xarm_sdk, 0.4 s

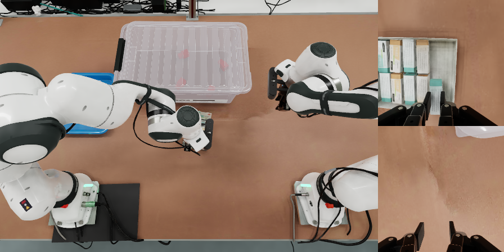R 347 -359 152, 0 0 -100, 99 -13 0, 42. L 214 31 52, 8 0 -100, -99 11 -8, 18. Camera -82 21 1040, 35 1 -94, 0 -100 -1
right.set_servo_cartesian([347.1, -359.2, 152.1, -179.9, -0.3, 82.5])
right.set_gripper_position(398)
left.set_servo_cartesian([214.3, 30.8, 51.8, -175.5, 0.3, -96.4])
left.set_gripper_position(169)

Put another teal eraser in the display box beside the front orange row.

right.set_servo_cartesian([347.0, -359.2, 152.1, -179.9, -0.2, 82.4])
right.set_gripper_position(396)
left.set_servo_cartesian([216.2, 29.4, 40.7, -176.0, 0.7, -97.8])
left.set_gripper_position(0)
